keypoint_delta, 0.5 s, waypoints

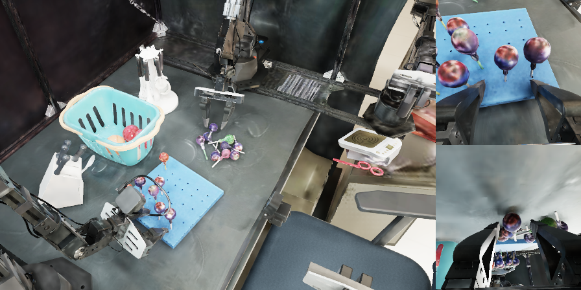R -4 760 787, -13 83 -54, 95 -5 -32, 43. L -147 758 446, 58 57 58, 70 2 -72, 63. Camera 782, 1 73 68, 100 -1 0

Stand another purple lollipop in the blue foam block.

R499504499504502502495502504 L496505498496509496495510495
